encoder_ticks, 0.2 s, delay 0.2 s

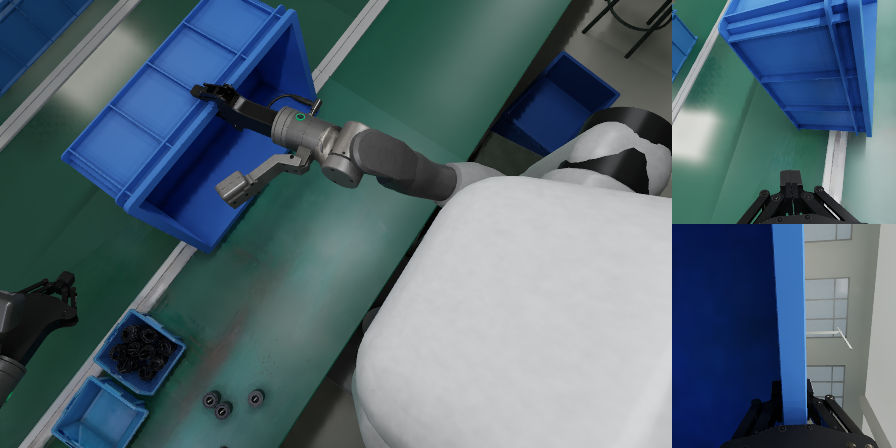R joints -2 11 -23 -125 -89 19 36, 502 -99 338, 98 16 -11, 11 0 99, 16. L joints -45 64 42 -85 -34 10 -61, 513 240 284, 38 -74 -56, -92 -29 -25, 0. Camera 147 50 889, 12 -18 -98, -82 -57 0
2022,2171,1789,624,1037,2261,2453,16,1537,2781,2530,1084,1656,2156,1356,0

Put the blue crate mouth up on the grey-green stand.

1963,2234,1864,597,1138,2198,2357,0,1537,2781,2530,1084,1656,2156,1356,0
